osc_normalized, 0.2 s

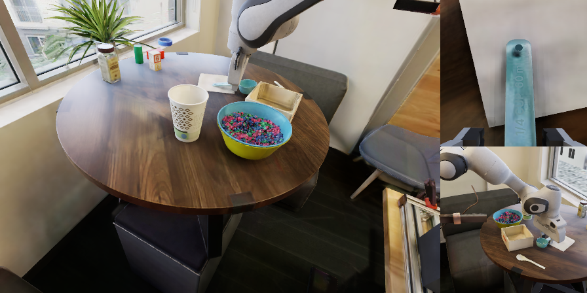R 718 -156 30, -1 0 -100, 29 -96 -1, 44. Camera 450 505 373, 30 -69 -66, -86 -49 12

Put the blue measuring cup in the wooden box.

[0.001, 0.002, -0.002, 0.000, 0.000, 0.000, -0.16]
